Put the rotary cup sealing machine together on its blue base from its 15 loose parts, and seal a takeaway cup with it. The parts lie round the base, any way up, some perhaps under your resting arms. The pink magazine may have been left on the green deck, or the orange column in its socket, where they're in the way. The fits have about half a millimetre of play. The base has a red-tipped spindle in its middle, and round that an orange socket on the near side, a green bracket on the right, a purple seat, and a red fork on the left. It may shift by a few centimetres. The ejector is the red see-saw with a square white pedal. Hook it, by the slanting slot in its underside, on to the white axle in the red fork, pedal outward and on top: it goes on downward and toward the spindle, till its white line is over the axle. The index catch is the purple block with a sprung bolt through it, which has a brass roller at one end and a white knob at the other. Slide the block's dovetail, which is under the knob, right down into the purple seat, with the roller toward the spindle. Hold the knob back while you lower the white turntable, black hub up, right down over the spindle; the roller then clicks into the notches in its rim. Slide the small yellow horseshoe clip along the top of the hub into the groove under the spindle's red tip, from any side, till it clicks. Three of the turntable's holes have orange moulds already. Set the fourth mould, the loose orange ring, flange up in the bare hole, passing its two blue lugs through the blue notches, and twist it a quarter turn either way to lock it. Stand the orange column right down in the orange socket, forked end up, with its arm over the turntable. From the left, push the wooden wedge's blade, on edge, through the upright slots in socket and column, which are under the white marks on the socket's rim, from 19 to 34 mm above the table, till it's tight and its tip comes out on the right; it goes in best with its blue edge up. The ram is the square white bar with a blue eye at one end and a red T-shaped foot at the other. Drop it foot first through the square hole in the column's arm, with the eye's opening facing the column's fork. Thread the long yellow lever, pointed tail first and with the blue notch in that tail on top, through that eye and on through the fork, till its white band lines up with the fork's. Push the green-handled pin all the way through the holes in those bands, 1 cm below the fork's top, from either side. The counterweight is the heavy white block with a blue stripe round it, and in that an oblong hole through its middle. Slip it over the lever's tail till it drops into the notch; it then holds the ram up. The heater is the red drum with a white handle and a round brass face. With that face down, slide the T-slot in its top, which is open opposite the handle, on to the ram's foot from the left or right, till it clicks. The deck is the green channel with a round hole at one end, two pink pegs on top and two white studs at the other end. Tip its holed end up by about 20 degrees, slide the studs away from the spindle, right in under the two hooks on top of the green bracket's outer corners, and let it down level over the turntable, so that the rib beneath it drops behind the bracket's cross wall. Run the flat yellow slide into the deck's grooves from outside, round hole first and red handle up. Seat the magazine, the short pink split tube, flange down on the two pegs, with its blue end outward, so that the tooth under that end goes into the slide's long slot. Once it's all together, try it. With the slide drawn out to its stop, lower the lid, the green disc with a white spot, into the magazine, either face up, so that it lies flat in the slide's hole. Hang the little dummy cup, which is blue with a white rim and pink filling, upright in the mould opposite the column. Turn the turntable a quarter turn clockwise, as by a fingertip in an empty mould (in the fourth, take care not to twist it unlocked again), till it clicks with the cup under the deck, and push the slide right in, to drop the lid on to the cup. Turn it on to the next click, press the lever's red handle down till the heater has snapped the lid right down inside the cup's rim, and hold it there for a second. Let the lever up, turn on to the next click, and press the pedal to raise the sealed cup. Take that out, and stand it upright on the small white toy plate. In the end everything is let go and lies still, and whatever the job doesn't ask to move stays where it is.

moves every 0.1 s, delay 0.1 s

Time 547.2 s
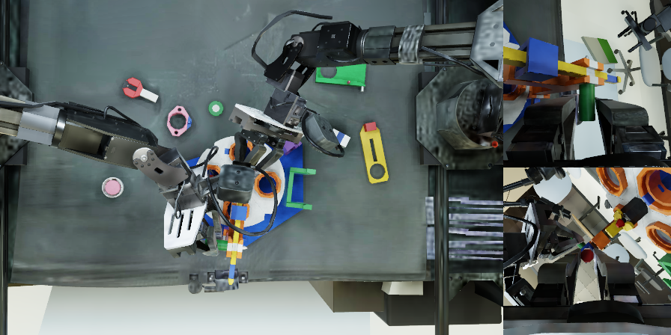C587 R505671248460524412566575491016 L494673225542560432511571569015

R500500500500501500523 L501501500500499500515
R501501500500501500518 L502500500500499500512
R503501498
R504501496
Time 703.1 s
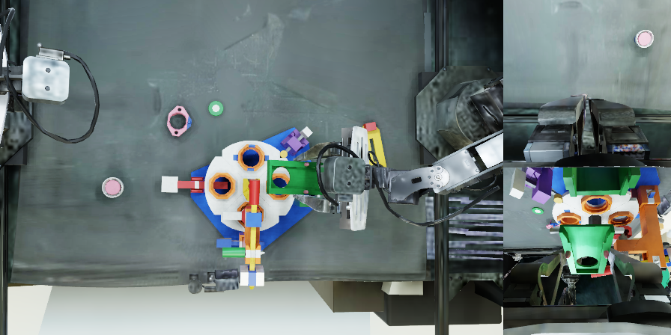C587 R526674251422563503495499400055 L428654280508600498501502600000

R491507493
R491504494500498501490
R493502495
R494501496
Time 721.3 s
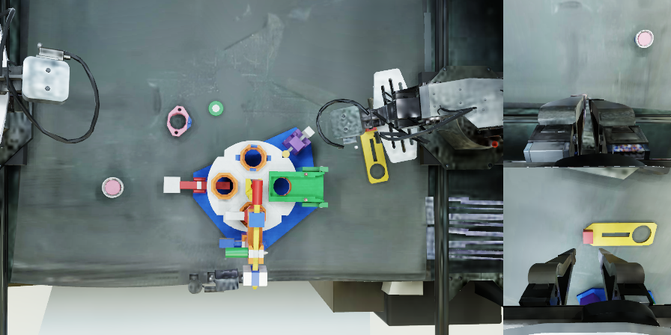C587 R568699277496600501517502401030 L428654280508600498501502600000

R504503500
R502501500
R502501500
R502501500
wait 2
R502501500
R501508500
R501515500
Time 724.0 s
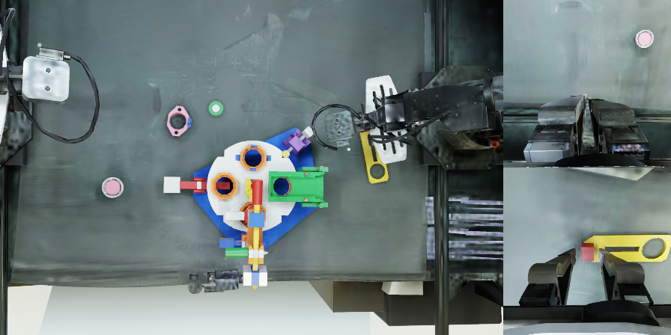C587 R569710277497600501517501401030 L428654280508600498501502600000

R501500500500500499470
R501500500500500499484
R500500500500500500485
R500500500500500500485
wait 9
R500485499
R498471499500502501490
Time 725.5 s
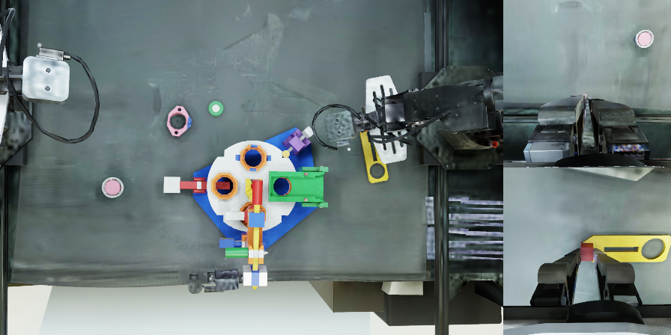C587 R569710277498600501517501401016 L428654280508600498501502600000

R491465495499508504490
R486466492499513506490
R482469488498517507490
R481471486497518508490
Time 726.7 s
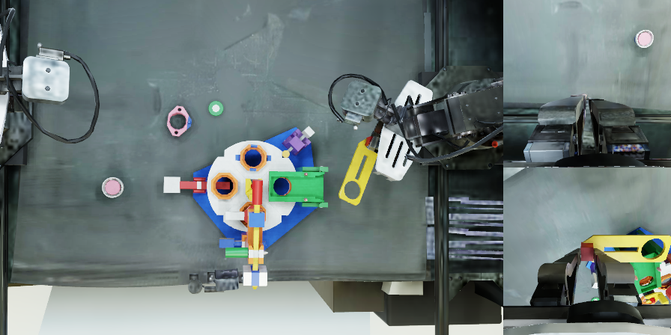C587 R561683267481598496456488411016 L428654280508600498501502600000

R491470484492518505490
R493473484492519504490
R496481484493518501490
R498489485495518498490
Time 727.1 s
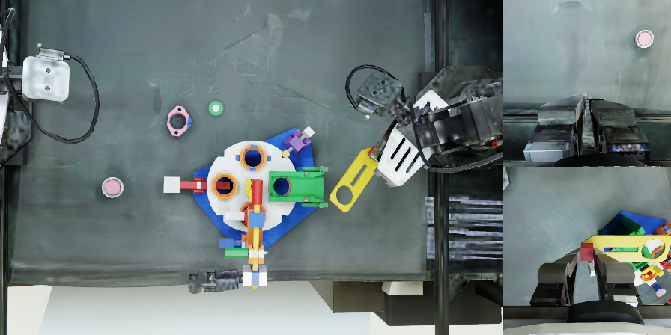C587 R561675262476597493436479427016 L428654280508600498501502600000

R500495486496518495490
R500499487497518493490
R500500488498518493490
R501501487498518492490
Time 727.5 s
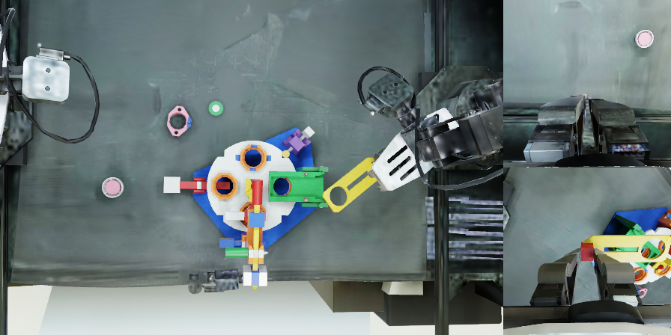C587 R563675258482598494418482446016 L428654280508600498501502600000

R501501487499518493490
R501501487500519493490
R502502488501519493490
R503502488501519493490
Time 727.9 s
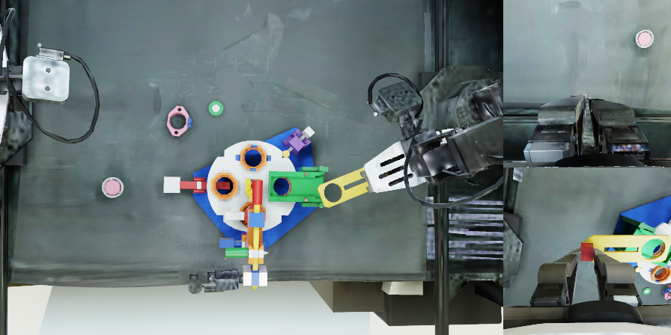C587 R565677253493600496404493472016 L428654280508600498501502600000

R503502489502518494490
R502501488502518494490
R502502489502516495490
R501502491502513497490
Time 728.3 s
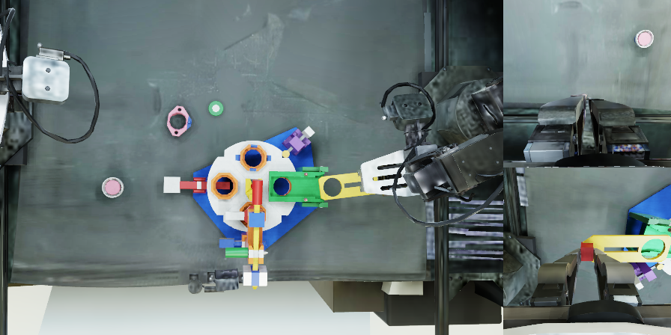C587 R568679251501600500400501492016 L428654280508600498501502600000

R500501493502508498490
R499501494501504500490
R498503495
R498504496
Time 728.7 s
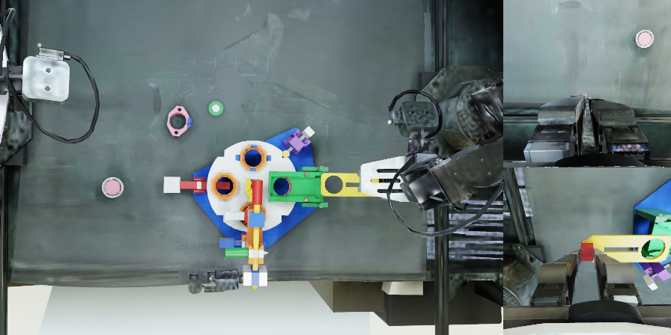C587 R569681249505600501400505503016 L428654280508600498501502600000

R499505497500501501490
R500504499
R500502499
hold
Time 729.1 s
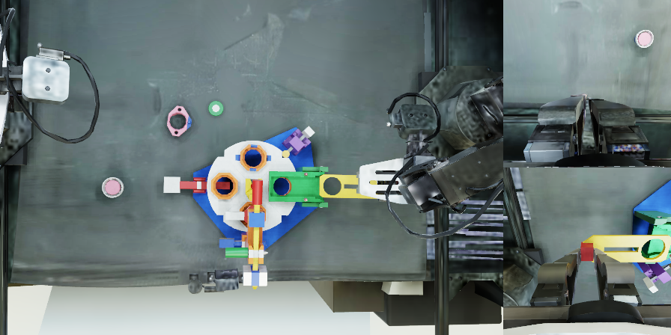C587 R569682248504600501400504504016 L428654280508600498501502600000

hold
hold
hold
hold
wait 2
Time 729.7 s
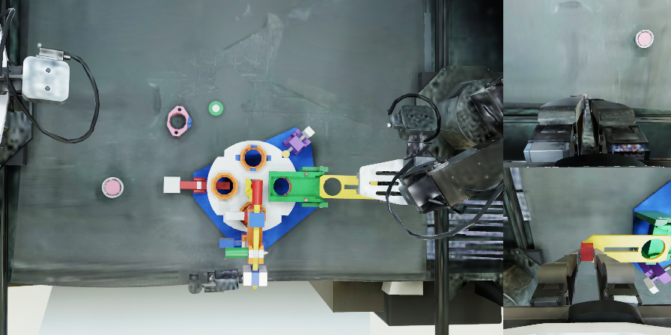C587 R569682248504600501400504504016 L428654280508600498501502600000

hold
R501503499
R502507498501500502490
R502510499
R502511499
R501511500
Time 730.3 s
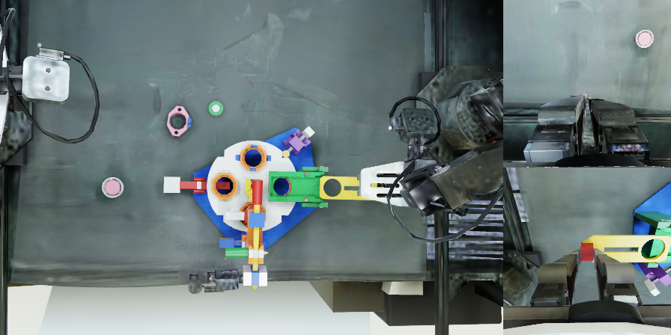C587 R569684247502600502400502504016 L428654280508600498501502600000

R501511500
R497508500
R495505501
R492502501
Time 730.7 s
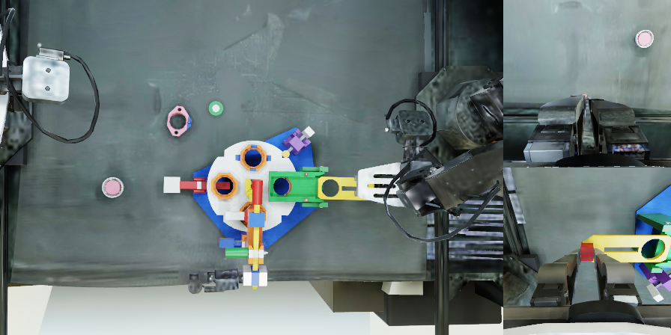C587 R569688247503600502400502504016 L428654280508600498501502600000

R491501501
R490499501
R489498501
R489499500
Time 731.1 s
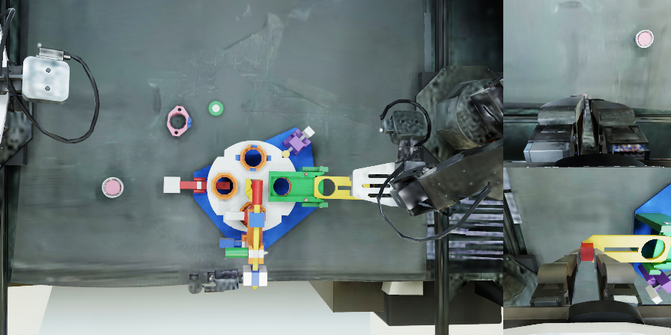C587 R567689247503600503400503504016 L428654280508600498501502600000

R490498500
R493498500
R495498500
R496498500
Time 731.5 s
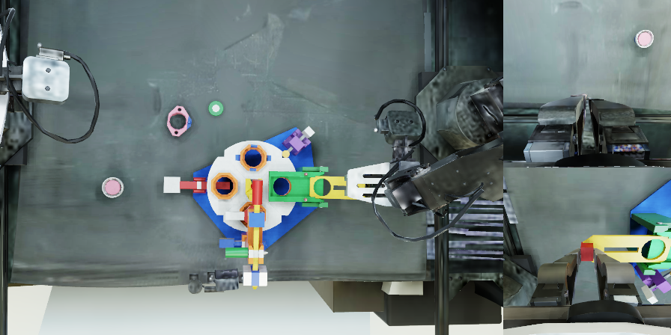C587 R566689247503600503400503504016 L428654280508600498501502600000

R496498500
R496498500
R496498500
R496498500
R498498500
R498498499
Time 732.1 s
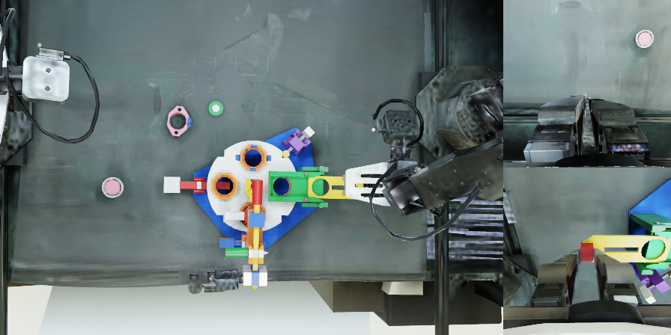C587 R565689248503600503400503504016 L428654280508600498501502600000

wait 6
R494499500
R489499500
R486500500
R487500500
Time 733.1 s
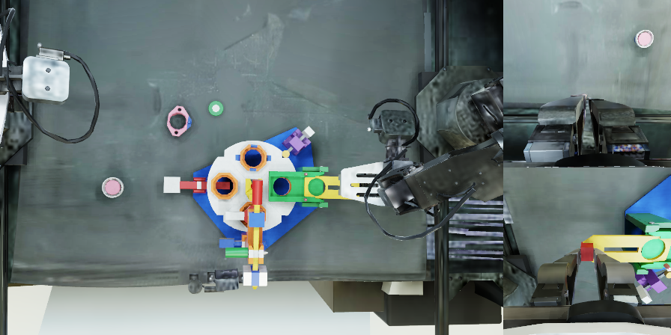C587 R562689247503600502400503504016 L428654280508600498501502600000

R488500500
R492500500
R493501500
R492501500
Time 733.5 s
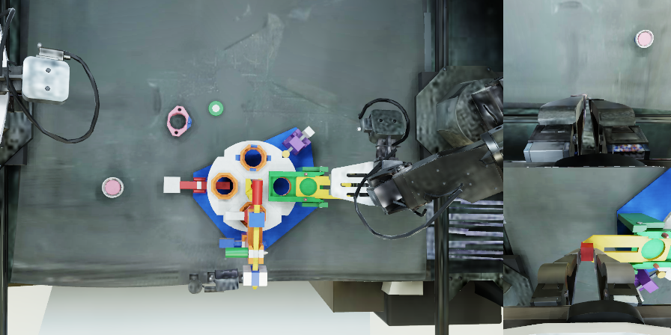C587 R559689248503600502400503504016 L428654280508600498501502600000

R491500500
R491500500
R494501500
R496500499
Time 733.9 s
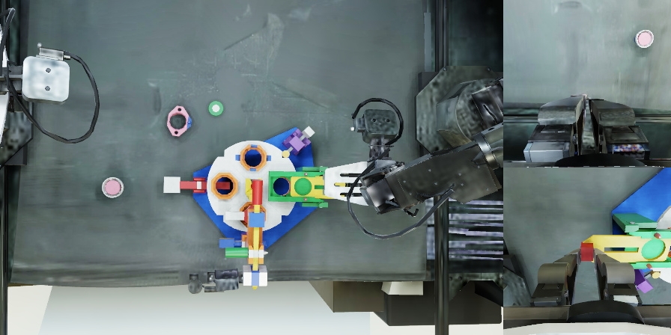C587 R556689248503600502400503504016 L428654280508600498501502600000

hold
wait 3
R499500500500499501514
R500500499500499501513
R500500500500500501511
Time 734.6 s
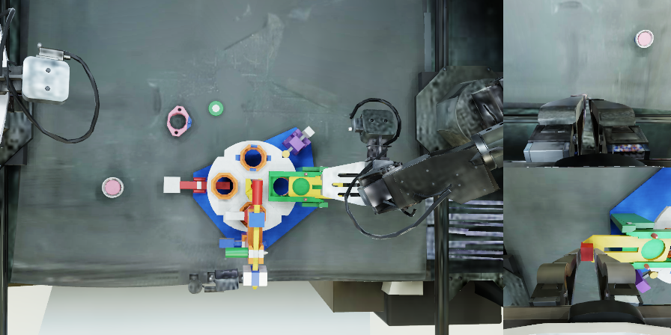C587 R556689248502600502400502504022 L428654280508600498501502600000

hold
hold
R502500501
R502500501
R502501501
hold
R502501501
R502501501
R502501501
R502501501
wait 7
R500485500 L510504500499492500514
R500470500 L520506499498485500508
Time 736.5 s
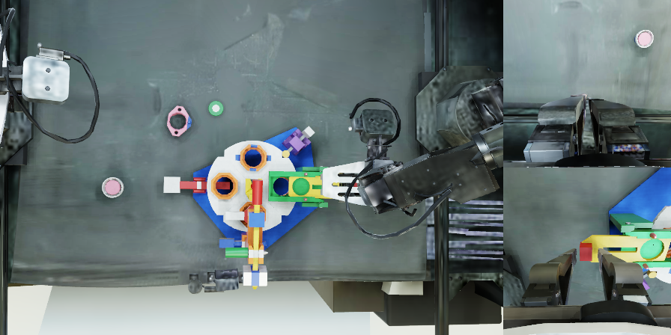C587 R556689248502600502400502504028 L428654280508600498500502600001

R498472499 L517505499499488501500
R497473501499496501500 L520505500499487500500
R498473505499492500500 L525507500499483500505
R498472510499487501500 L530509500498479500511
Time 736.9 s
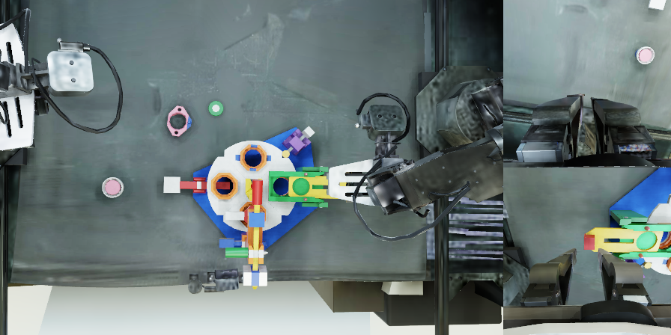C587 R557679249503600503400503499028 L435658279506600498480503598008

R499476514499483502500 L531510500498479500509
R500480516499481502500 L531511501498479500509
R500482517498480503500 L530512501499479500506
R500483519499479503500 L530514501499478500510
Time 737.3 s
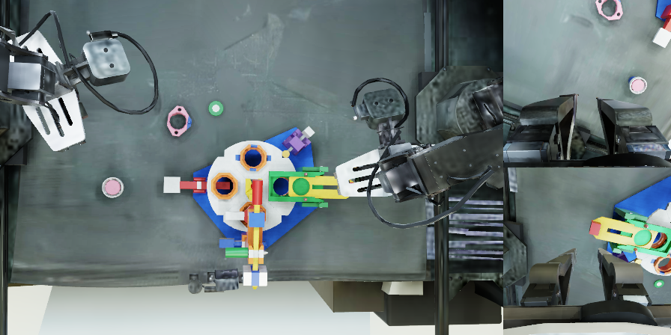C587 R558673253502600502402502478028 L444662278505600498459504591020

R502484519499479502500 L530514501499478500507
R504486518500479502500 L529515502499478500509
R505486518500480502500 L529516503499479500506
R506487517500480502500 L528517503499479499509
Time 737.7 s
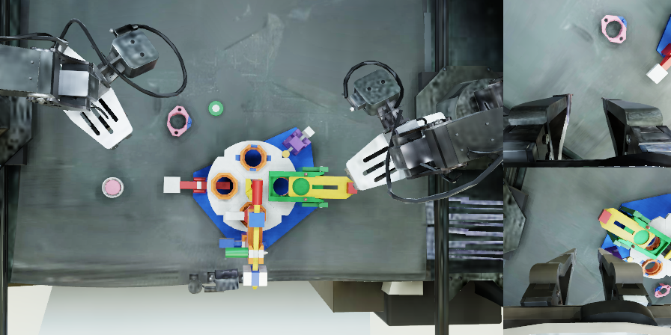C587 R559668259498600501412499452028 L453669278504600499436503577032

R506488518501479501500 L528518503499478499507
R508490518501479501500 L527519503499478500510
R508490518501479501500 L527520504499478500507
R509491518501479501500 L526521504499478500509
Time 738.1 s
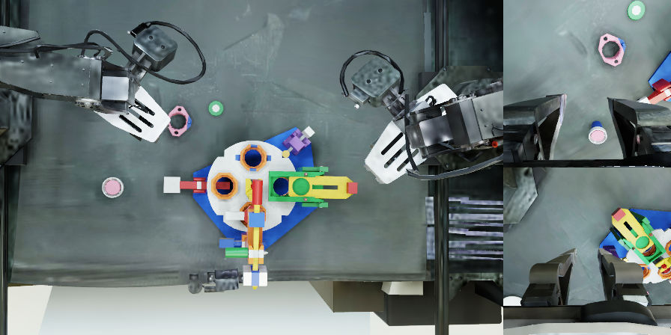C587 R561664265496600501429498430028 L461677277502600499418503558044

R509491517501480501500 L526521504500478499506
R510491517501480501500 L525522504500479499509
R510491516502480501500 L524522505500479499507
R510492515502479501500 L521523505500481500509
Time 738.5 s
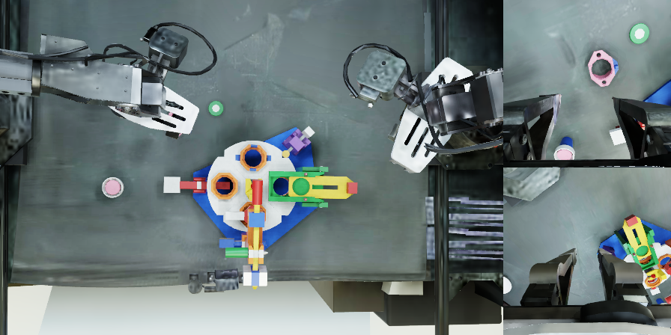C587 R565660271493600501451497413028 L469687277501600499406501534055

R510494513502481501500 L518521506500483500506
R507496510501487501500 L513514505500488499500
R506496509501489500500 L509511504500493498500
R505496508501489500500 L507510504500496498500
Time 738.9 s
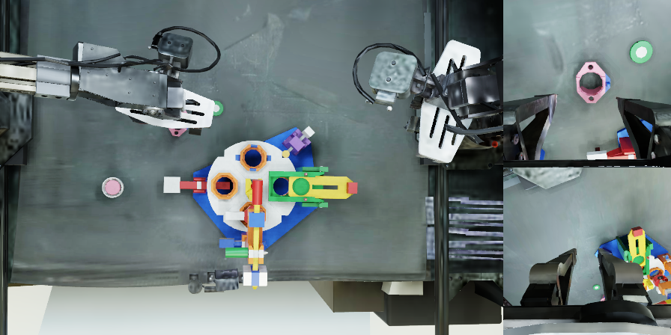C587 R568657275491600501471499404028 L474695277500600500402500517062

R505496507501489500500 L504510504500497499500
R504497506500491500500 L502509504500497499500
R502499504500495500500 L500504504
R502499504500495500500 L498501504
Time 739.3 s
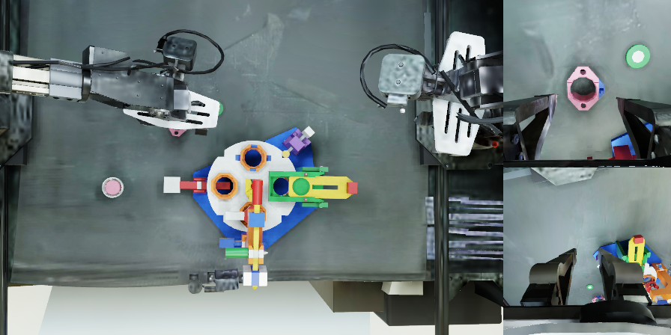C587 R570656277490599502483500401028 L476699277502600500401502515062

R502499504501492500500 L497499504
R504498505501491499500 L497498504
R504498505501491499500 L497498504
R503498505500492500500 L497498504
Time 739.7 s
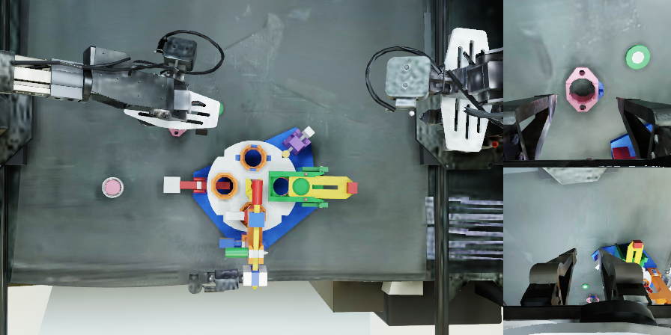C587 R571655278489599502493501400028 L476700277502600500401502515062

R501499504500496500500 L497498504
R500501502 L497498504
L497498503
R498501500 L497498504
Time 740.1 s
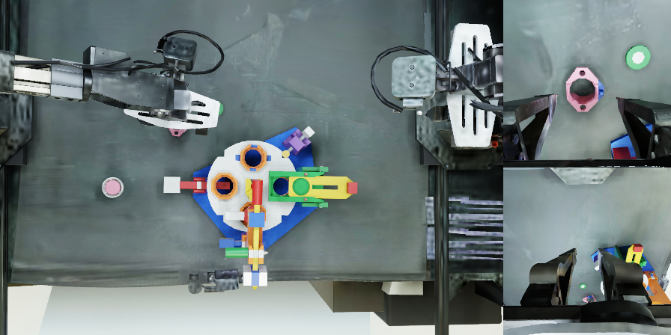C587 R572654279489599502497502400028 L476700278502600500401502515062

R498500500 L498498503
R498501500 L499497502
R497500500 L499497502
R497500500 L499497502
R498501500 L499497502
R498501500 L499497502
R497500500 L499497502
R498501500 L499497502
R498501500 L499497502
R498501500 L499504502
R497500500 L500511502
R497500500 L499516501
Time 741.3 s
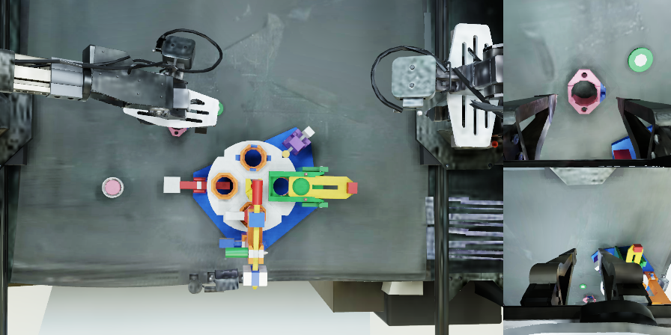C587 R573654279489599502497502400028 L475701278502600500401502514062

R498501500 L499517501
R498501500 L499514501
R498501500 L499509501
R497500500 L499507501
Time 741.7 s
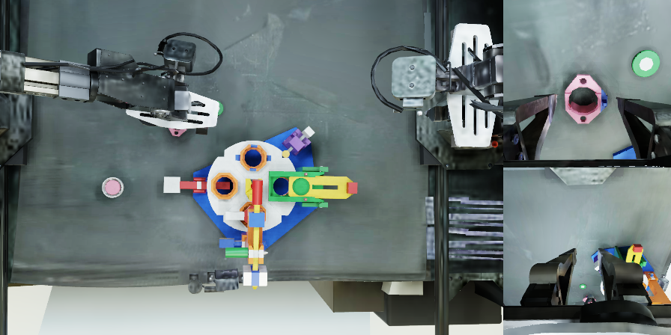C587 R573654279489599502497502400028 L475706278502600500401502514062

R498501500 L499508501
R498500500 L498510501
R498500499 L499510501
R498500499 L498509501
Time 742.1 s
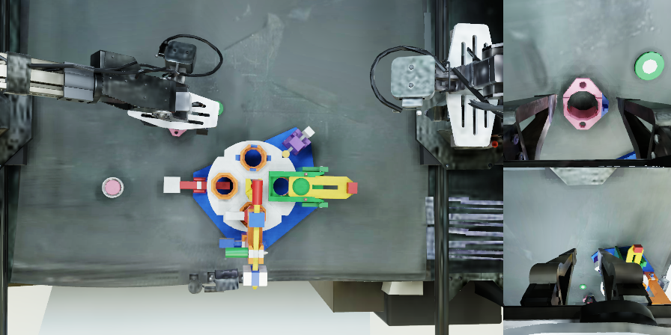C587 R572655279489599502497502400028 L475708278502600500401502514062

L499506501
R498500499 L498503501
R498500499 L498502501
L498501501
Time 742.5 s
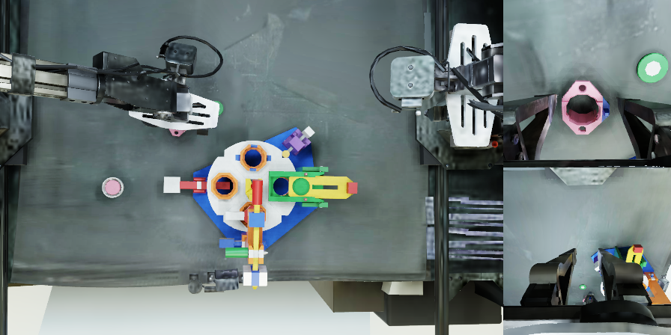C587 R572655279489599502497501400028 L475709278502600500401502514062

hold
L498501500
hold
L498501501
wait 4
L500500500500500500460
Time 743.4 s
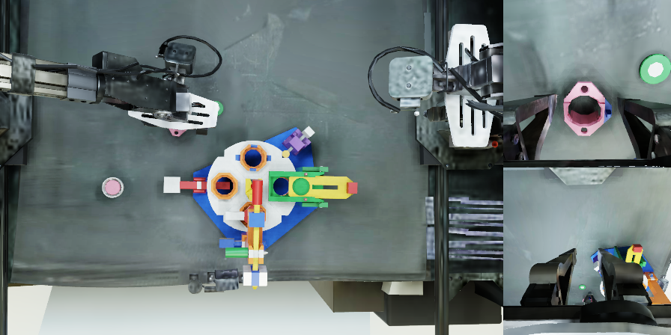C587 R572655279490599501497501400028 L475710278502600500401502514062

L501500499500500500460
L500500499500500500460
L501500499500500500460
L501500499500500500460
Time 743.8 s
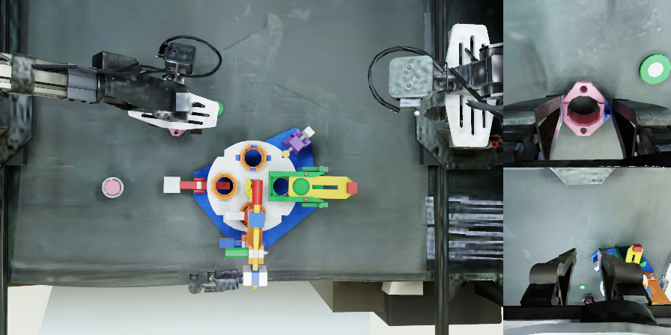C587 R572655279490599501497501400028 L475710278502600500401502514042

L500500500500500500460
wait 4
L501500499500500500521
L500501499500500500522
L500500500500500500519
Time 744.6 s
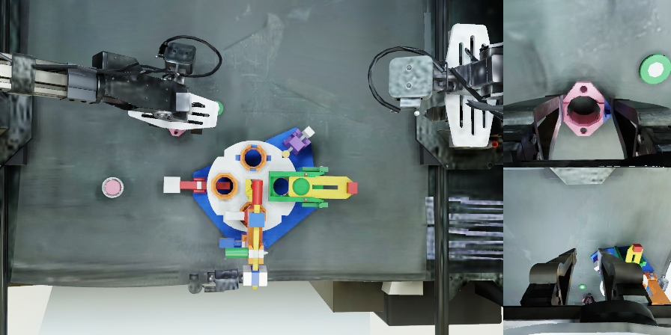C587 R572655279489599501497501400028 L475710278502600500401502514059

hold
hold
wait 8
L500485499
L500470500
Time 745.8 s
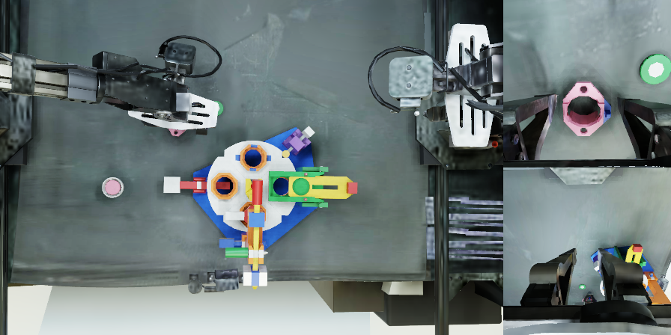C587 R572655279489599501497501400028 L474710278500600500401500514062

L498458499500506498500
L497454499500510497500
L492455499500516497500
L489457498500519496500
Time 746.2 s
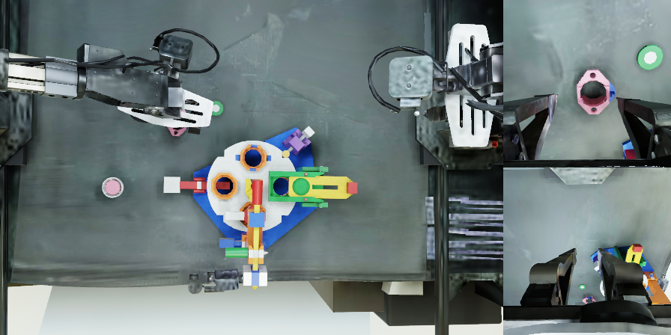C587 R572655279489599501497501400028 L472699279500600500402500522062

L486459498500521496500
L481462497501521497500
L477466497501521498500
L476467497501522498500
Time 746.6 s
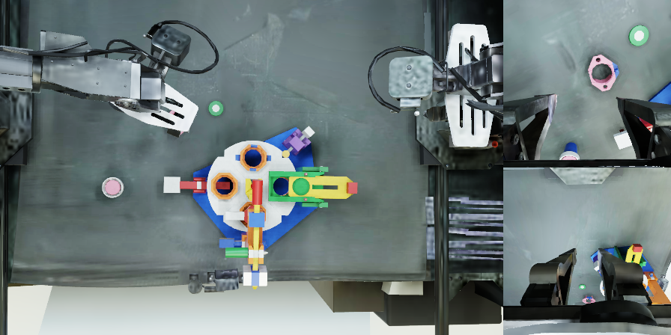C587 R572655279489599501497501400028 L467685279503600499411503545062

L475469497501523498500
L475471497501523498500
L473473497501522498500
L473474498501522498500
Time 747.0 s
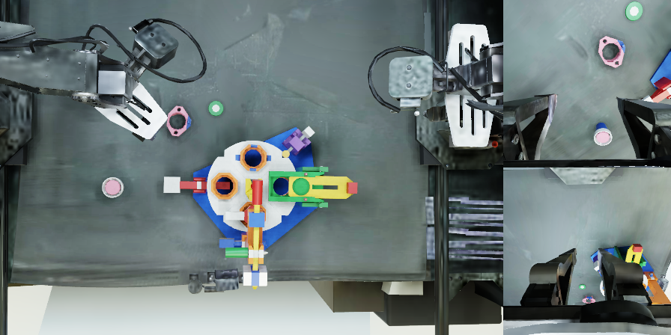C587 R572655279489599501497501400028 L459675279504600499426504567062

L472476498501522498500
L471477498502522499500
L471479498502522498500
L471480498502523498500
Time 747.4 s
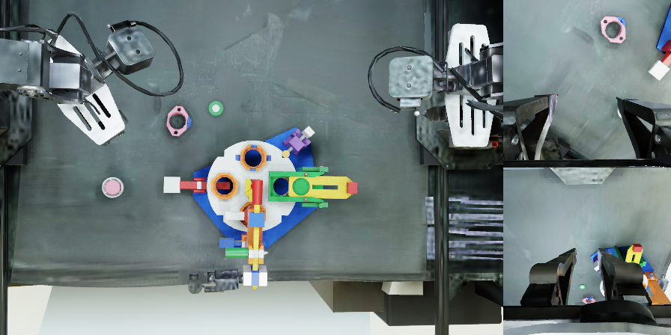C587 R572655279489599501497501400028 L449666279506600498446505584062

L471482499502523499500
L471484500502522499500
L481491499501515500500
L482493499501513500500
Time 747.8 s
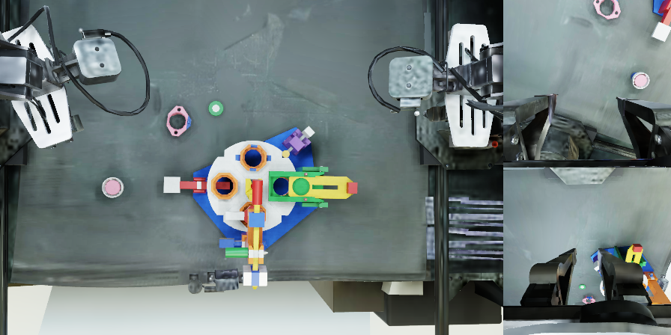C587 R572655279489599501497501400028 L439659280508600498472504596062

L482493499501514500500
L482493499501514500500
L489496498501509500500
L491498498501508501500
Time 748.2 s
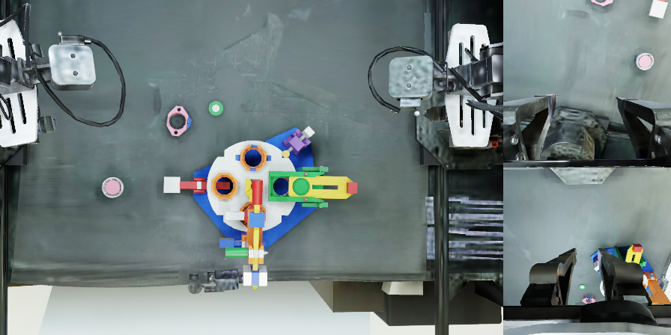C587 R572655279489599501497501400028 L434656280509600498485504599062

L491499498501508501500
L491499499501508501500
L492499499501507500500
L493499499501507500500
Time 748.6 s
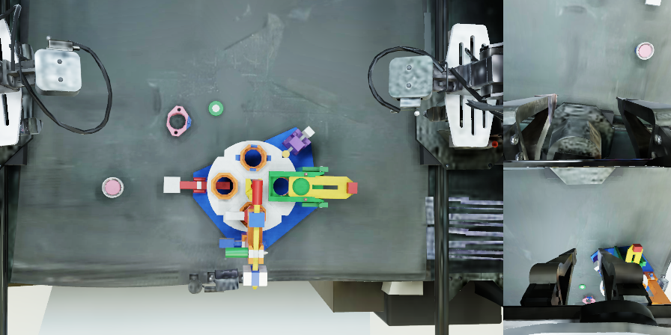C587 R572655279489599501497501400028 L431655280509600498492503600062

L493499499501507500500
L493499499501507501500
L496500499500505501500
L498502499500503501500
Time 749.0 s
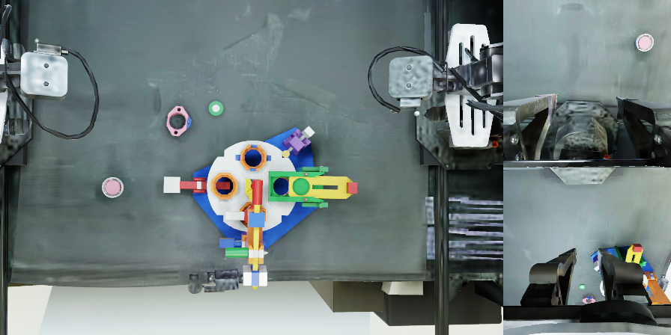C587 R572655279489599501497501400028 L428653280510600498498502600062

L500503499
L501502498
L502502498
L502502499
L502502499
L502502498
L502502498
L502502499
L502502498
L502502498
L502502499
L502502499
L511505499502509502500
L520509500504516503500
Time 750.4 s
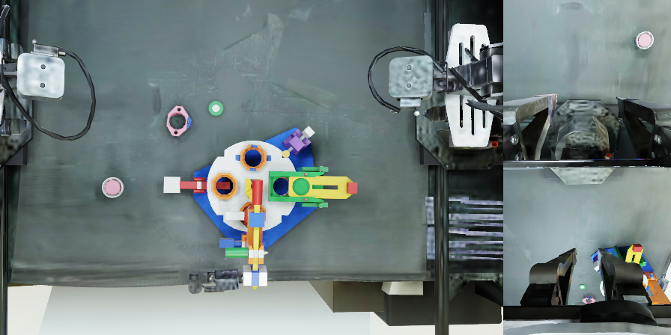C587 R572655279489599501497501400028 L428654280509600498501502600062

L527511501505520503500
L529509500505521501500
L530509499505521501500
L530510499506521501500
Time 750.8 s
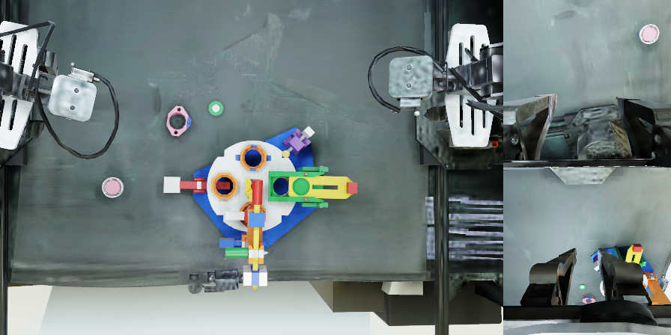C587 R572655279489599501497501400028 L436658281505600502527496596062

L530511498506522501500
L530511498505522501500
L529511497505521502500
L529512497505521502500
